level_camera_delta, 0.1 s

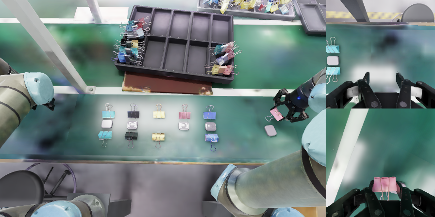R 484 715 310, -13 99 -6, 41 0 -91, 52. L -462 634 305, 0 100 0, -100 0 2, 65. Camera 777, 0 90 43, 100 0 0

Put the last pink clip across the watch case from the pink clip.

R439499513500482499460 L500500500500500500501
